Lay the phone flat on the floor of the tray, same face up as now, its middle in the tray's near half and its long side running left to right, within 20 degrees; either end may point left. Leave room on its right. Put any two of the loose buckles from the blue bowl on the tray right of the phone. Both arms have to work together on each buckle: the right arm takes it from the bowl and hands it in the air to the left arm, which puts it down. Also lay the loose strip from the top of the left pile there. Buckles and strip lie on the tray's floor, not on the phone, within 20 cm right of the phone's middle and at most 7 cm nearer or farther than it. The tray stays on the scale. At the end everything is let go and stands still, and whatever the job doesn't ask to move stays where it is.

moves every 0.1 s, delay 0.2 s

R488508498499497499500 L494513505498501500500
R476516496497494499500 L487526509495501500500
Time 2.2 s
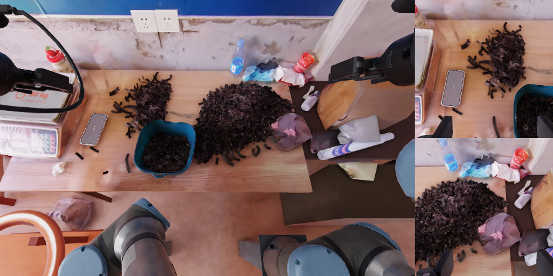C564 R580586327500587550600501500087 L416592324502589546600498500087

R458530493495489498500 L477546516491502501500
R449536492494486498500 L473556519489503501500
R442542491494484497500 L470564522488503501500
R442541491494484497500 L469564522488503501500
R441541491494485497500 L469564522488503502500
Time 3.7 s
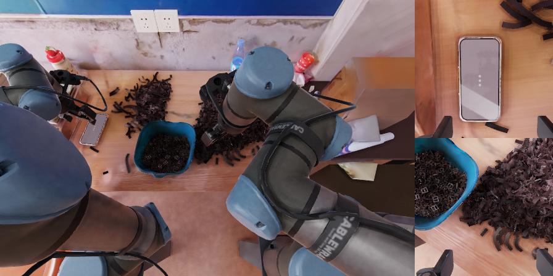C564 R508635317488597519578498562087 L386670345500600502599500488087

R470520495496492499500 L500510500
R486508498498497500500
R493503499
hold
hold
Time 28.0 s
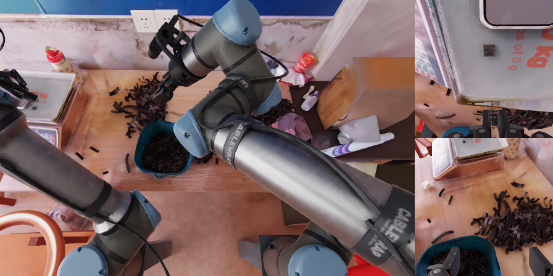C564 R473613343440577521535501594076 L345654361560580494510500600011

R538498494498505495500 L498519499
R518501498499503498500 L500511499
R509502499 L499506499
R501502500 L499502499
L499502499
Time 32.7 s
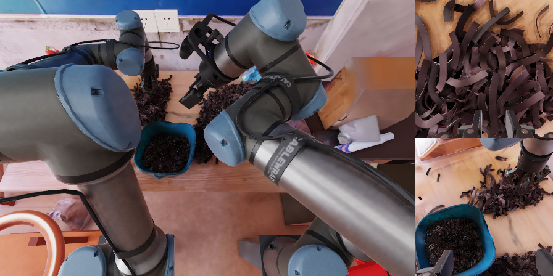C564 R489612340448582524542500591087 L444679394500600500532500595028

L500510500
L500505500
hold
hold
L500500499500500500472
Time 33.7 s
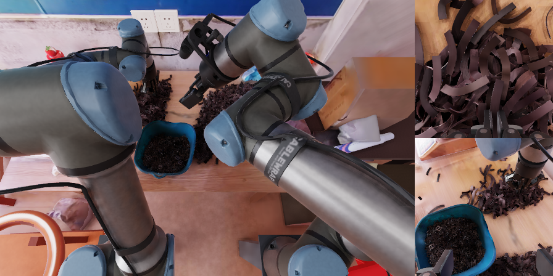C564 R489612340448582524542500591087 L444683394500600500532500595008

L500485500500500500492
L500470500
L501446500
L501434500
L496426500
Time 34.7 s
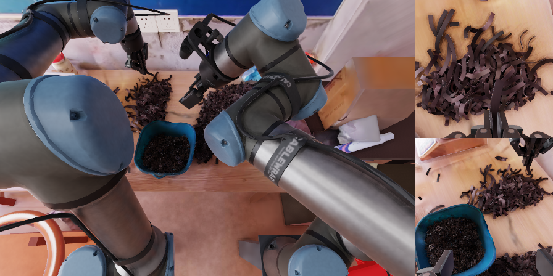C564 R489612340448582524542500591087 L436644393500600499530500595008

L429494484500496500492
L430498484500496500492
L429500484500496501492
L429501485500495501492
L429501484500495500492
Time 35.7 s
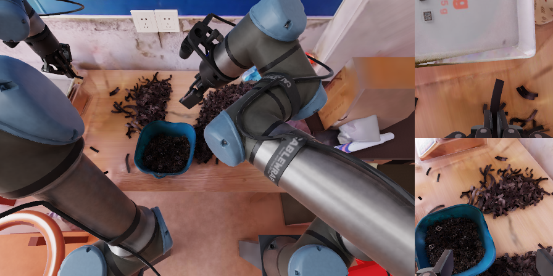C564 R489612340448582524542500591087 L372641379500600500517500599008

L434508486500496500492
L439514487500496500492
L460529491
L477540495
L494541499
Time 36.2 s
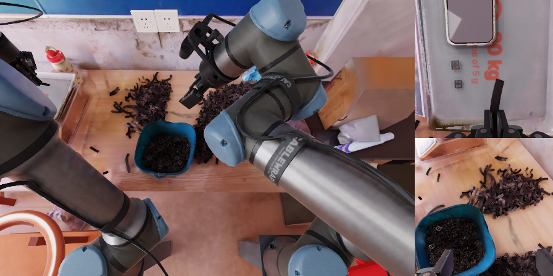C564 R489612340448582524542500591087 L344645373500600500511500599008

L497532499
L500521500
L501518499
L500510500
L500505500
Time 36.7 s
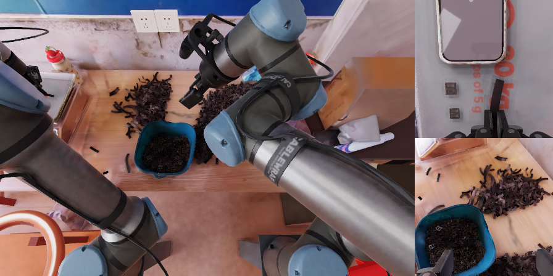C564 R489612340448582524542500591087 L342659373500600500511500599008

hold
hold
hold
L500499500500500500520
L500499500500500500520
L500499500500500500520
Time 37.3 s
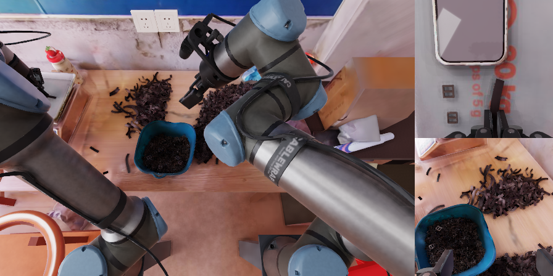C564 R489612340448582524542500591087 L342661373500600500511500599008

L500499500500500500511
L500487500
L500475500
L500457500500500500540
L500450500500500500540
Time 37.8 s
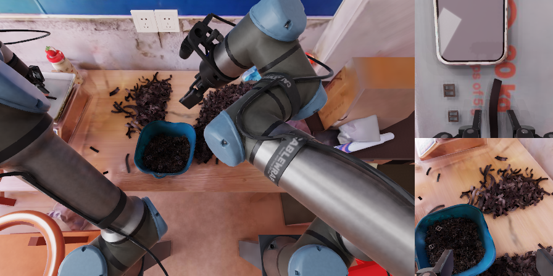C564 R489612340448582524542500591087 L342657373500600500511500599028

L500445500500500500540
L500447500500500501540
L500457500501500501536
L500467500501500500524
L501484500500500500512
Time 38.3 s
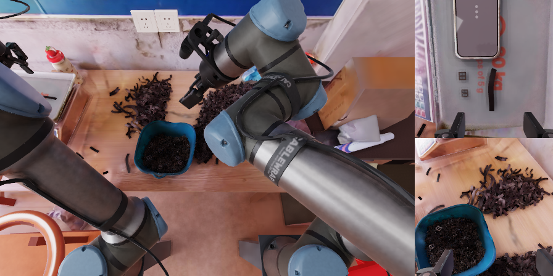C564 R489612340448582524542500591087 L342635373500600500511501599076

L500492500
hold
hold
hold
hold
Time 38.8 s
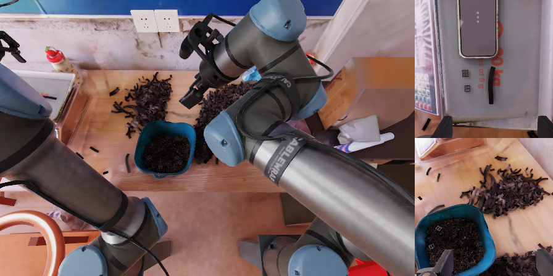C564 R489612340448582524542500591087 L342631373500600499511501599088

hold
hold
hold
hold
hold
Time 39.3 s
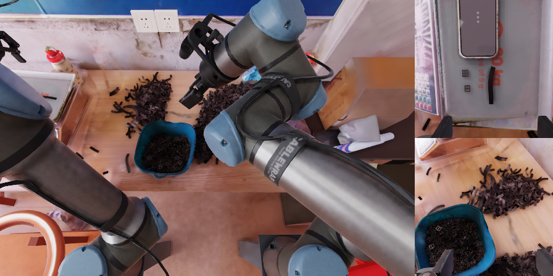C564 R489612340448582524542500591087 L342631373500600499511501599088

hold
hold
hold
hold
hold
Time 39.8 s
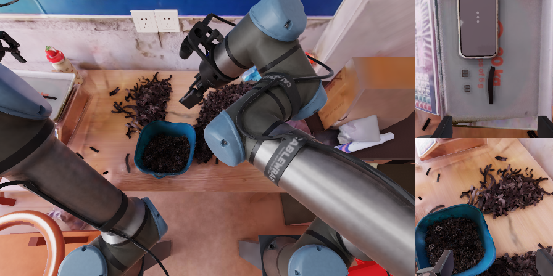C564 R489612340448582524542500591087 L342631373500600499511501599088

done
